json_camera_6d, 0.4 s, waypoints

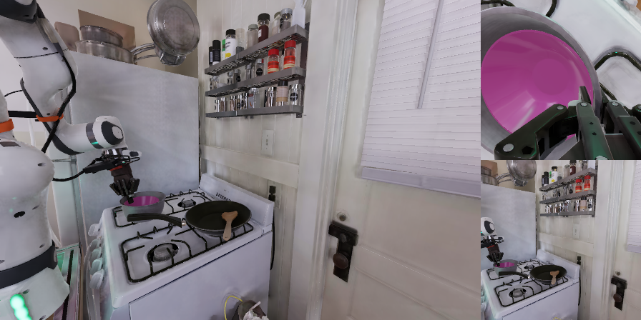R -462 169 746, 21 98 8, -96 18 23, 11. Camera 442, 3 -98 -18
{"arm": {"position": [-0.462, 0.169, 0.746], "rotation": [-0.208, 0.121, -0.971, -0.956, 0.184, 0.228], "gripper": 0.011}}

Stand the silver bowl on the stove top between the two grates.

{"arm": {"position": [-0.468, 0.168, 0.736], "rotation": [-0.215, 0.125, -0.968, -0.956, 0.177, 0.236], "gripper": 0.000}}
